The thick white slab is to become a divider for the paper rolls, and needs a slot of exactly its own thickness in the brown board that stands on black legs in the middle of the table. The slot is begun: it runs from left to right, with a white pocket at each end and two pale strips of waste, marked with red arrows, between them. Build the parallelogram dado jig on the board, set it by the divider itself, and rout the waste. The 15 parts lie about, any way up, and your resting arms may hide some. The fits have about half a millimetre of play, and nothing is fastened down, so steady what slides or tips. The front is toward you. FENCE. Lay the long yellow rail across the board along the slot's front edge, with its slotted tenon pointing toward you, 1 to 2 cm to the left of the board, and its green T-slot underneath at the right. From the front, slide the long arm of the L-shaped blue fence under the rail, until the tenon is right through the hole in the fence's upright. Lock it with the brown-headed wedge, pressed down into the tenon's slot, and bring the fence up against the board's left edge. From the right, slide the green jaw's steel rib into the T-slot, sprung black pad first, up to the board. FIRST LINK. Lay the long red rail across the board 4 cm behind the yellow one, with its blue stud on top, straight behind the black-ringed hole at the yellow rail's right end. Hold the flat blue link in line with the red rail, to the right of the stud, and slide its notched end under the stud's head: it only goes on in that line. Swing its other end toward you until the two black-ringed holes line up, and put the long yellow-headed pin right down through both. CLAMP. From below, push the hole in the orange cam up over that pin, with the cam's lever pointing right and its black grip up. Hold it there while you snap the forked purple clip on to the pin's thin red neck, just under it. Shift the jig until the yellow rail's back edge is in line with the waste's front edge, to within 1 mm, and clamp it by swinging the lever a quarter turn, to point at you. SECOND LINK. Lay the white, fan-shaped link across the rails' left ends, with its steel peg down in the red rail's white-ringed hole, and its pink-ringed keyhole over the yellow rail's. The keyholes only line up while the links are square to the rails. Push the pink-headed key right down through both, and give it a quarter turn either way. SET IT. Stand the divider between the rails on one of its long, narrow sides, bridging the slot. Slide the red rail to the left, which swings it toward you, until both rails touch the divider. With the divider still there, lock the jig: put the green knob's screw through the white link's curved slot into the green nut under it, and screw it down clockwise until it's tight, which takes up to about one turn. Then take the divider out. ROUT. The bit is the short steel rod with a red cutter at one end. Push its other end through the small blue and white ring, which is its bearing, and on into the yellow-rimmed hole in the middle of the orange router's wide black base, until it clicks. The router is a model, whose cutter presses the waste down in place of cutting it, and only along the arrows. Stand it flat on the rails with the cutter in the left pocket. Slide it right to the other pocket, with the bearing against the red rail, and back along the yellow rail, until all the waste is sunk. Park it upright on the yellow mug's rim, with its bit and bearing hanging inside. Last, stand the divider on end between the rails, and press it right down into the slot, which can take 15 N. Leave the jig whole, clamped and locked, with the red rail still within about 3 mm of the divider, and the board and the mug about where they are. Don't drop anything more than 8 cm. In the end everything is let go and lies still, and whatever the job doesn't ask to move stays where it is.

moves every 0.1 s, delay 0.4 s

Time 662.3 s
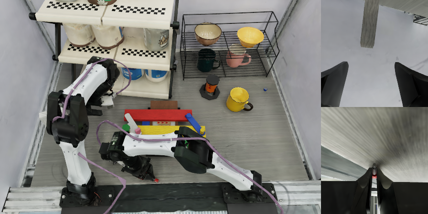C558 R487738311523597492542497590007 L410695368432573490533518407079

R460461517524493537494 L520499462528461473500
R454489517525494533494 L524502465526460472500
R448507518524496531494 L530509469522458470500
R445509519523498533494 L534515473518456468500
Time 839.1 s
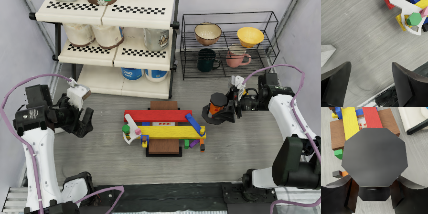C558 R549691363408532524526503596046 L432685347537574556585499447070

hold
hold
hold
hold
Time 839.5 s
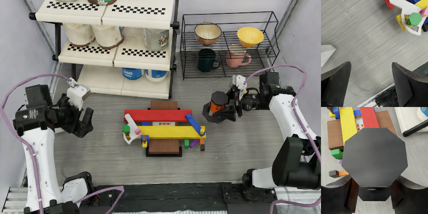C558 R549690364408531525526499597046 L432685347537574556585499447070

hold
R513499503501509500490
R525497506503517499490
R540501511502526499490
R547509515499531500490
R552517520496534500490
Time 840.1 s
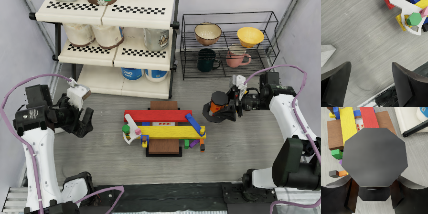C558 R550689364408531525526499597046 L432685347537574556585499447070

R556522524495536500490
R559521526495537499490
R561519527497538498490
R558516527498536498490
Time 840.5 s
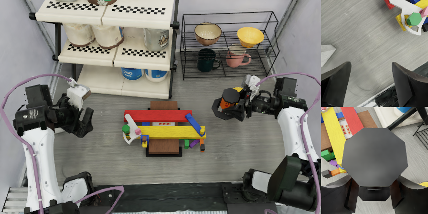C558 R560686366416528547548495588046 L432685347537574556585499447070

R555515525498535497490
R547511522499530497490
R542509519500526496490
R538507516501523496490
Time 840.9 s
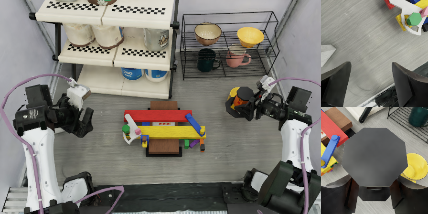C558 R575690371435529570573500568046 L432685347537574556585499447070

R535507515501521496490
R528507512501517496490
R523506510501513495490
R519506508501511495490
